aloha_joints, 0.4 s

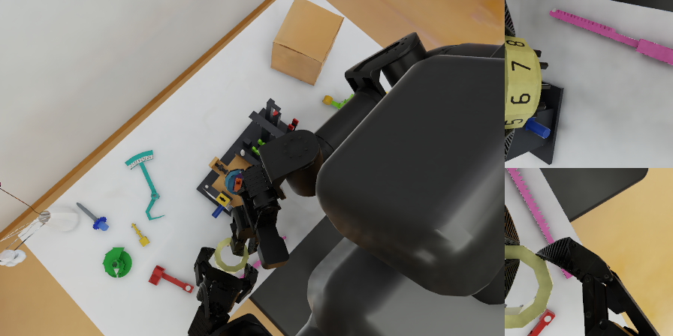R joints -32 -19 88 -109 35 22 63, 133 149 179, -25 42 -87, 52 82 25, 13. L joints 55 22 0 -138 140 -24 53, 151 179 168, 25 -41 -88, 92 38 9, 80. Camera 140 119 1049, 14 -14 -98, -70 -71 0
[0.956, 0.392, 0.001, -2.401, 2.451, -0.413, 0.917, 0.84, -0.564, -0.333, 1.537, -1.907, 0.607, 0.377, 1.105, 0.14]

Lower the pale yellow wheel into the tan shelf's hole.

[0.960, 0.392, 0.005, -2.402, 2.454, -0.408, 0.916, 1.00, -0.564, -0.335, 1.537, -1.905, 0.607, 0.377, 1.105, 0.02]
